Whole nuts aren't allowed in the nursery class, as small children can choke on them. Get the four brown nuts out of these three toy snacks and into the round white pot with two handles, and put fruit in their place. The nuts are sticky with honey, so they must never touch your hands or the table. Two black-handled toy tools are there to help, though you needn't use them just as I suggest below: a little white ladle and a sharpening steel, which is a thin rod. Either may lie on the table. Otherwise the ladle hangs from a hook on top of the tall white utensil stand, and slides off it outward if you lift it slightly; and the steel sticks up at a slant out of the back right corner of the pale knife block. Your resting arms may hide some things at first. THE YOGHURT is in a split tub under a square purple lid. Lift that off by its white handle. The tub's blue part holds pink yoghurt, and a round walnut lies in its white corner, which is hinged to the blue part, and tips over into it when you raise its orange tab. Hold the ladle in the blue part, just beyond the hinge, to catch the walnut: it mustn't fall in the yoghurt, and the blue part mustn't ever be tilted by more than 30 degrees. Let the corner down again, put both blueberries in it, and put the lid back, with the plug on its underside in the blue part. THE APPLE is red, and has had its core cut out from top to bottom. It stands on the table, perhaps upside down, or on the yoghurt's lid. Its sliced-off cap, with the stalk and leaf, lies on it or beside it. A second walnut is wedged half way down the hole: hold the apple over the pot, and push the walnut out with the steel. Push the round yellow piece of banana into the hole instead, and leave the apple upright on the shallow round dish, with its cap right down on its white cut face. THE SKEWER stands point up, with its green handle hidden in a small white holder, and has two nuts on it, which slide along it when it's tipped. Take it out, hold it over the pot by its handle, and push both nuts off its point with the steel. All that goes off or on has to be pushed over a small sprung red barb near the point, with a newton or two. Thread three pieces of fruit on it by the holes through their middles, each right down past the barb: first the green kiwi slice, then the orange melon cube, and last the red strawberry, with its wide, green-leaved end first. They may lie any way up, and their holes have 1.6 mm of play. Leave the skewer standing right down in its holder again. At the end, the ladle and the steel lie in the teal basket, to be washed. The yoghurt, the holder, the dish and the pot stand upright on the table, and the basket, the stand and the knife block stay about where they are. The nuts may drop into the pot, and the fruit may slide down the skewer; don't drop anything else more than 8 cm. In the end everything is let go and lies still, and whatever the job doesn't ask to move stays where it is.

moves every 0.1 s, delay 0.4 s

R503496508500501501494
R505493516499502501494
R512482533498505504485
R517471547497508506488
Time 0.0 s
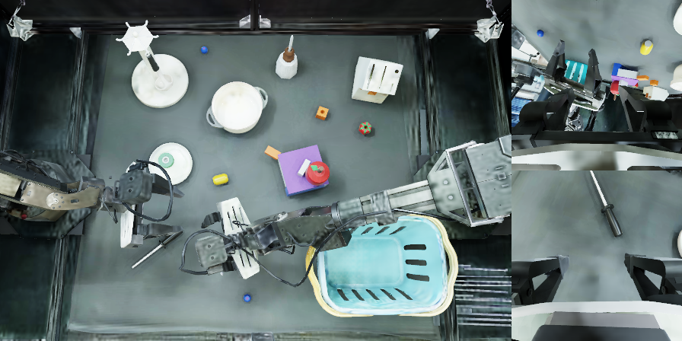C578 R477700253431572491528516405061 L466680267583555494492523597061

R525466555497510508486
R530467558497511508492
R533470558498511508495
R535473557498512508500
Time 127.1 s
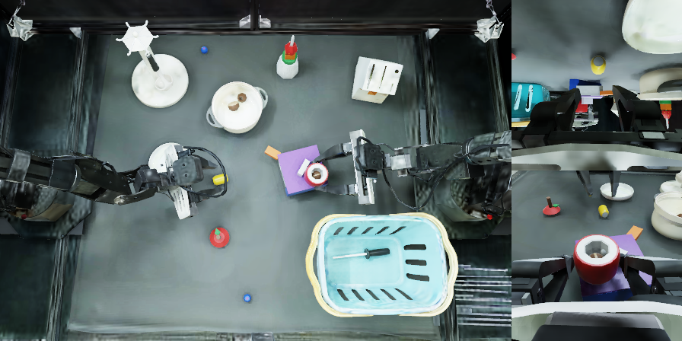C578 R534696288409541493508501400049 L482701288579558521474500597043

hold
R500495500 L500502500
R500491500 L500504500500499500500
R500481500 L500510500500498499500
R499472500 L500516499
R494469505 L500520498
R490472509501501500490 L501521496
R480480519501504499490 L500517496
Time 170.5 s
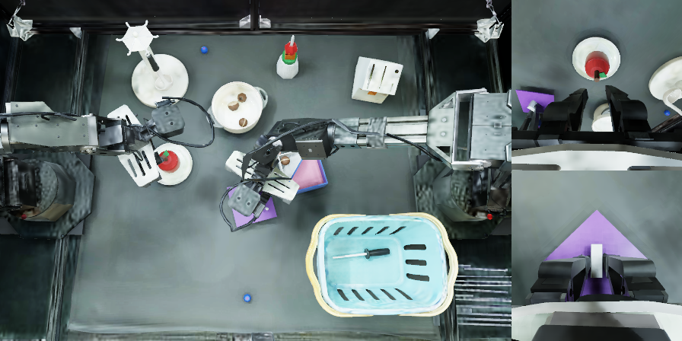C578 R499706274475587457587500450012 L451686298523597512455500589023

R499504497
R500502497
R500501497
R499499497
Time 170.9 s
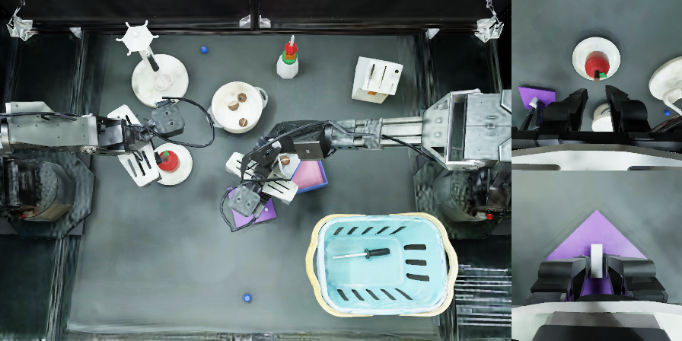C578 R499708274475587457587500450012 L451686298523597512455500589023

R500499497
R499499497
R499499497
R499499498
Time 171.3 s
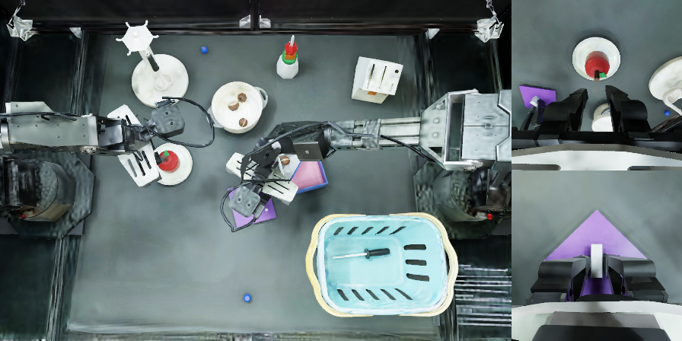C578 R499709274475587457587500450012 L451686298523597512455500589023

hold
hold
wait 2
R500499500499500500504 L500494497500502499500
L501488494500505497500
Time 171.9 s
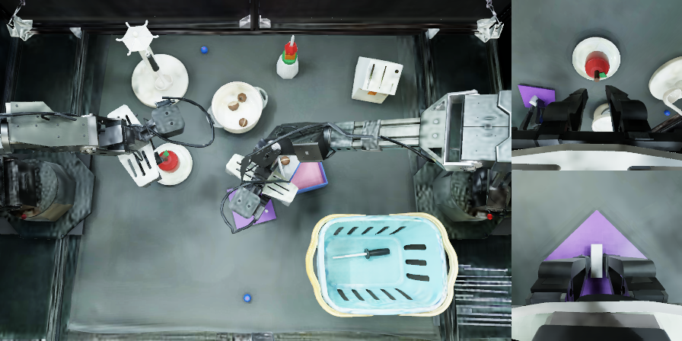C578 R499709274475587457587500451012 L451686298523597512455500589023

R500499500500500500514 L501474487501511494500
R500499501500500500507 L501463481502515491500
R501492502500500500511 L497453475502519489500
R502486503500500500506 L494448472502521488500
R502475507500501500505 L490450473502520488500
R501467511501503500500 L487455475502519489500
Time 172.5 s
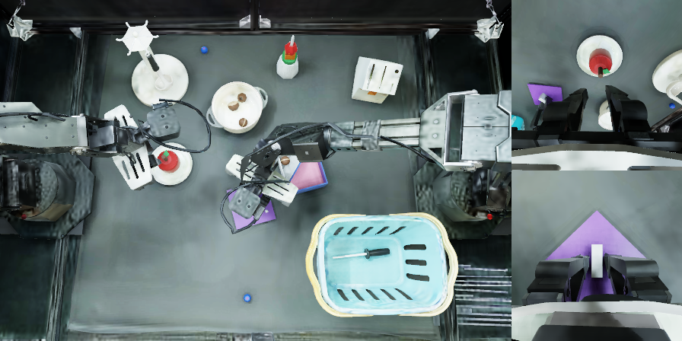C578 R499709273475587457587500451018 L451680295528595511463501593023

R500470519504508498500 L489467481502515491500
R499475526507513496500 L492476487501511494500
R498483533510518493500 L496488493500505497500
R498488538512521493500 L499495497
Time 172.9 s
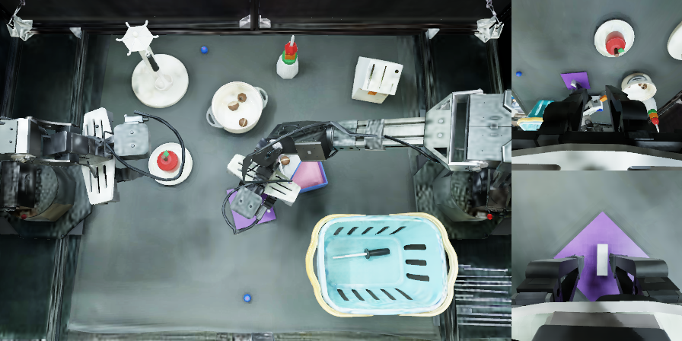C578 R501706273478587456587498451026 L449663286543590505487501599023

R496488544514525494508 L501499498
R495485549516527495508 L502500499
R493480554518530498513 L502500499
R492476557519533500509
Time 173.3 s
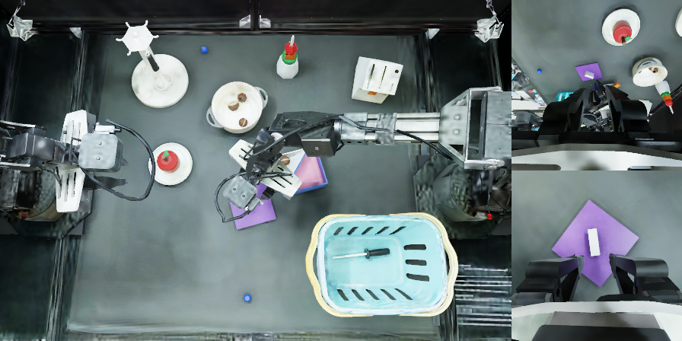C578 R502701281479592467578495437027 L446656282550587500499500600023

R490471559520534504506
R489467559520534507500
R488463558519534510500
R487460558519533513500
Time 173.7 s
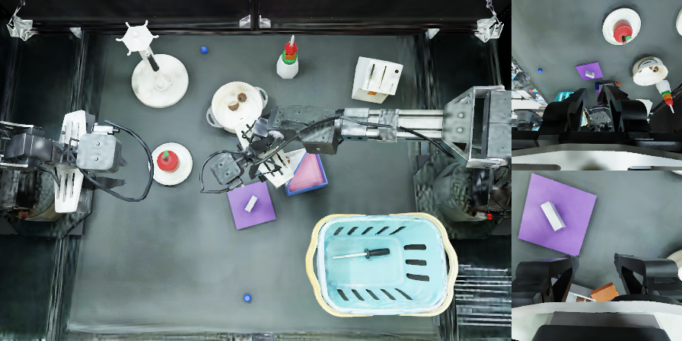C578 R502699295481598491551503414040 L446656281550586500500500600023

R486462557519532517500
R486465556519531519500
R482468553519529523500
R480471551518527526500
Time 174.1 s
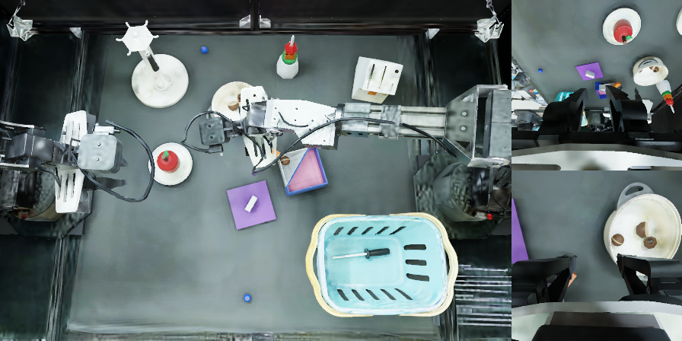C578 R499691313478595522510524404043 L446656281550587500500500600023

R476473546517523529500
R475473543516521530500
R472471537514517533500
R470470533512513535500
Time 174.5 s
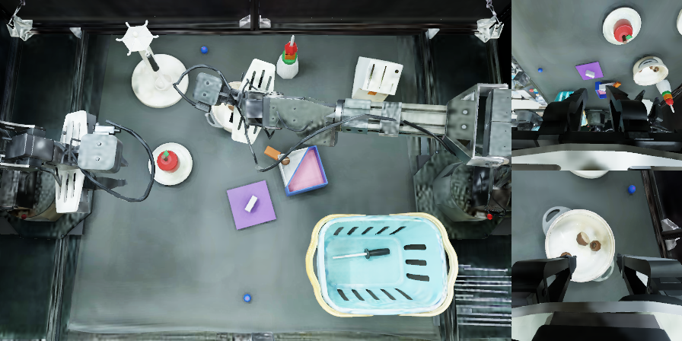C578 R495682329472582550466540415043 L446656281550587500500500600023

R467469525509508536500
R467471519507505534500
R474477512505501526500
R479481508504499519500
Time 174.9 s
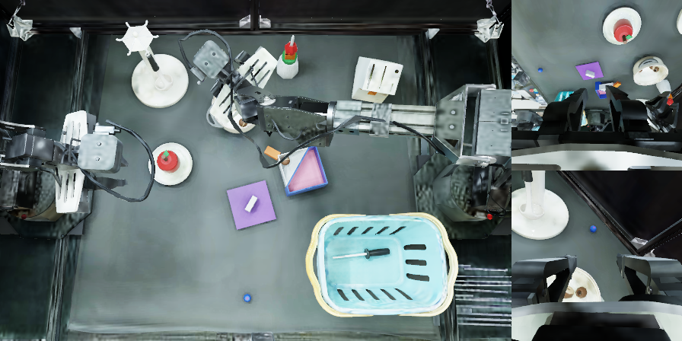C578 R486675341461561569431530435043 L446656281550586500500500600023

R488486506503499510500
R495491506503500504500
R498491507502500502500
R498491506
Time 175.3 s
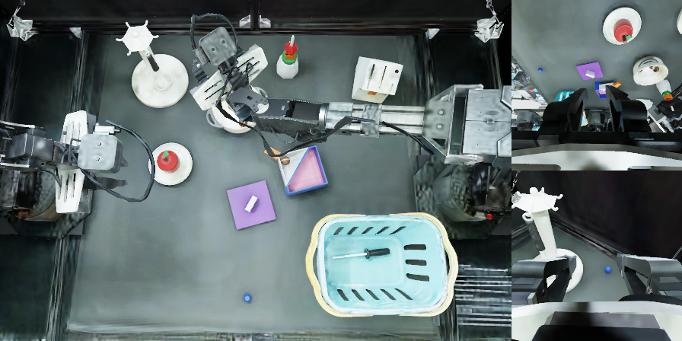C578 R476668345447540575419504441043 L446656281550586500500500600023

R498492506
R498492506
R499494506
R500497503
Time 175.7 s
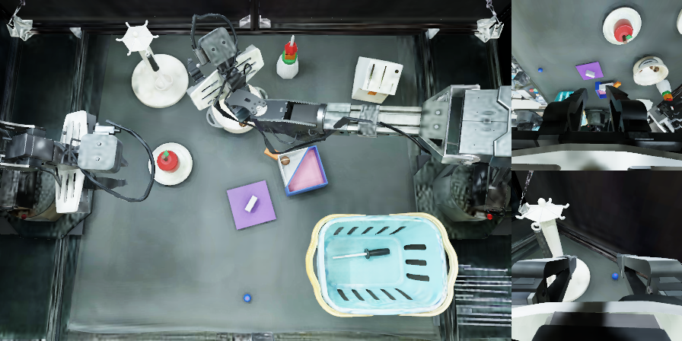C578 R475668345445537574420501440043 L446656281550586500500500600023

hold
hold
hold
hold
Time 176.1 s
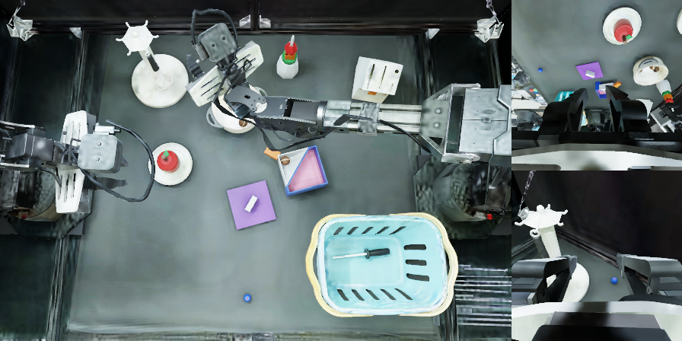C578 R474666346444536575420500440043 L446656281550586500500500600023

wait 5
R493502497
R487504495
R476508490
R467511483
R470509481
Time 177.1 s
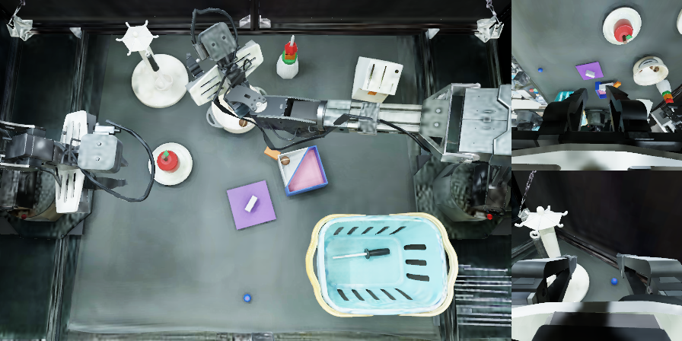C578 R474666347444535575420500440043 L446656281550586500500500600023

R472510480
R471512480
R474513483
R478511484
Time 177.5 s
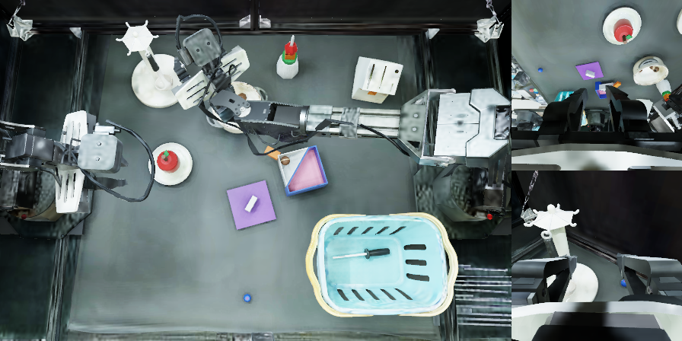C578 R466669345445535575419499441043 L446656281550586500500500600023

R482507492
R484507499
R486505507
R488505511
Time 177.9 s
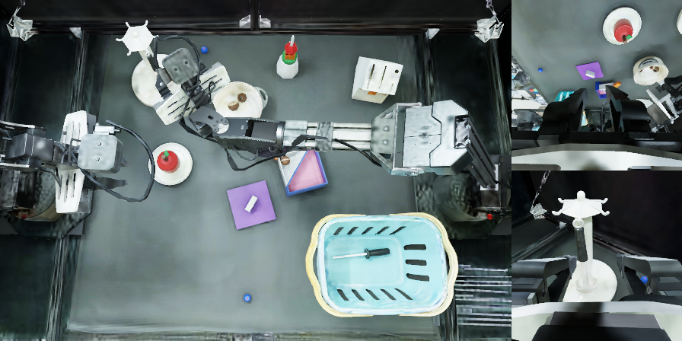C578 R458674339445535575419500441043 L446656281550586500500500600023

R493502511
R495501512
R495500510
R494499509
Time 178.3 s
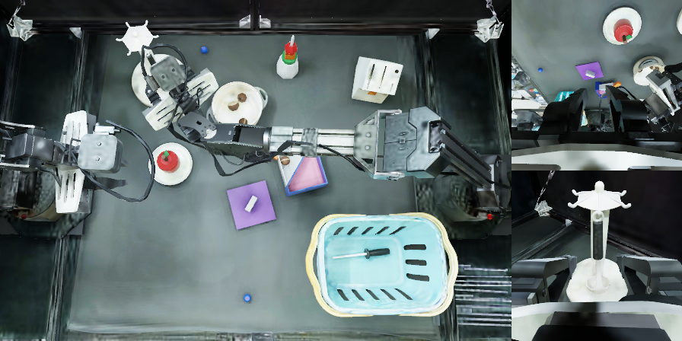C578 R452677338444535575420500440043 L446656281550586500500500600023

R495499508
R495499507
R495499507
R496498507
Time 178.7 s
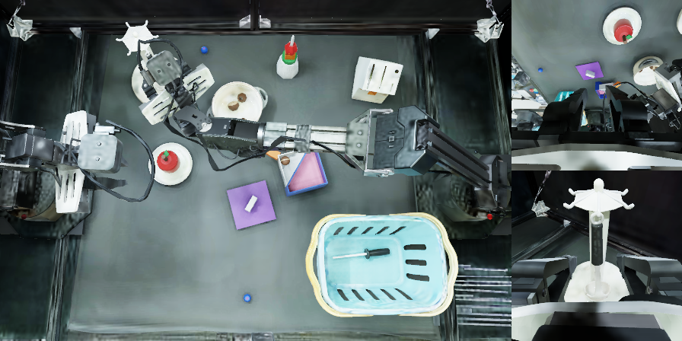C578 R450678342444536575420500441043 L446656281550586500500500600023

R497498505
R498496504
R499496502
R499495502
